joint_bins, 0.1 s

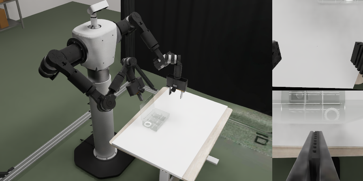R joints -42 102 21 -100 18 117 77, 370 8 163, 45 1 -89, 1 -100 -1, 0. L joints -135 -91 144 -88 -37 114 28, 548 180 170, 0 1 -100, -100 -1 0, 80. Camera 1209 -1303 1300, -46 68 -56, 83 56 0

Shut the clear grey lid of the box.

129 127 130 130 129 126 126 2 128 128 128 128 128 128 128 253
